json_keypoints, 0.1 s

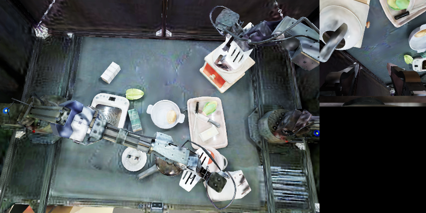R 186 -190 248, 24 36 -90, -84 54 -1, 61. L -196 -163 30, -27 -45 -85, 86 -51 0, 9. Camera -161 6 799, 29 0 -96, 4 -100 1
{"right": {"points": [157.0, -234.0, 355.5, 220.0, -212.1, 247.9, 152.2, -168.5, 247.3]}, "left": {"points": [-163.6, -108.1, 132.1, -183.9, -169.9, 30.3, -208.5, -155.3, 30.3]}}

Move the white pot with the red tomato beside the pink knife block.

{"right": {"points": [157.0, -233.9, 355.7, 220.0, -212.0, 248.1, 152.2, -168.5, 247.4]}, "left": {"points": [-166.3, -108.0, 124.7, -191.0, -166.5, 22.4, -208.1, -156.1, 22.5]}}
